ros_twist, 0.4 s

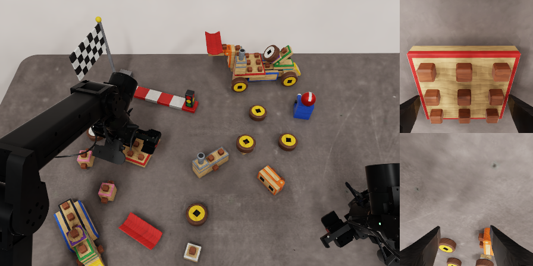R 238 -308 107, 42 -1 -91, -43 88 -21, 49. L 481 148 35, 24 -10 -97, 41 91 0, 86. Camera 19 -5 714, 58 -3 -81, -4 -100 0

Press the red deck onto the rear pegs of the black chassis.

right_twist: {linear: {x: 0.000, y: 0.000, z: 0.000}, angular: {x: 0.00, y: 0.00, z: 0.00}}
right_gripper: {position: 0.050}
left_twist: {linear: {x: 0.000, y: 0.000, z: -0.009}, angular: {x: 0.00, y: 0.00, z: 0.00}}
left_gripper: {position: 0.088}
